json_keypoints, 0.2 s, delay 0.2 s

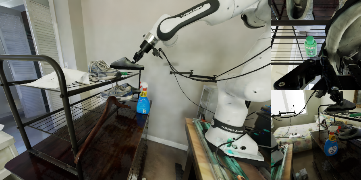R 593 -67 414, 63 3 -78, -6 100 -2, 18. Camera 324 576 405, 34 -90 -28, -93 -36 4
{"arm": {"points": [517.7, -69.8, 507.0, 594.0, -85.9, 413.8, 591.7, -47.6, 413.2]}}

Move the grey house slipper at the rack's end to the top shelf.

{"arm": {"points": [578.7, -46.8, 485.1, 653.0, -52.3, 390.5, 651.8, -32.3, 390.5]}}
